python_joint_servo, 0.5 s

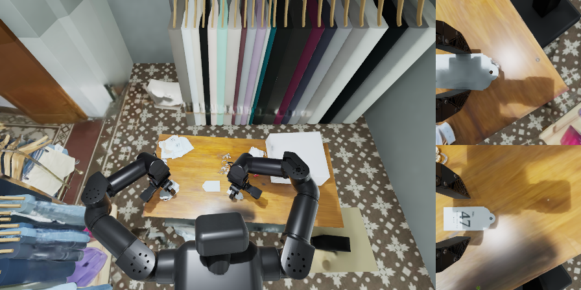R joints -95 -26 115 -96 61 -62 30, 358 -113 25, 0 -1 -100, -82 57 -1, 64. L joints -89 54 -101 -98 -68 -73 -27, 373 274 43, 0 0 -100, 61 79 0, 59. Camera 11 6 1285, 46 -1 -89, -2 -100 1
right.servo_j([-1.658, -0.462, 2.002, -1.675, 1.070, -1.083, 0.522])
right.gripper.move(0.064)
left.servo_j([-1.550, 0.937, -1.769, -1.705, -1.194, -1.280, -0.477])
left.gripper.move(0.059)

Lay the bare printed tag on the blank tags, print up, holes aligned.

right.servo_j([-1.624, -0.451, 2.012, -1.652, 1.112, -1.065, 0.497])
right.gripper.move(0.063)
left.gripper.move(0.054)
